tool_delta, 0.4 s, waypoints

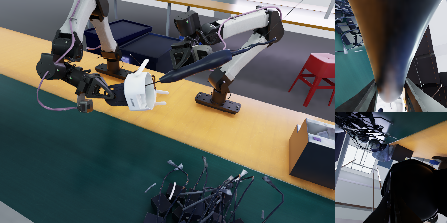R -154 398 625, 91 29 -30, 18 37 91, 3. L 55 313 647, -27 23 -94, -41 -90 -11, 34. Camera 580, 4 58 81, 100 -7 0

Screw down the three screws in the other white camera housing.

R500501501499500500497 L485506496498498495466
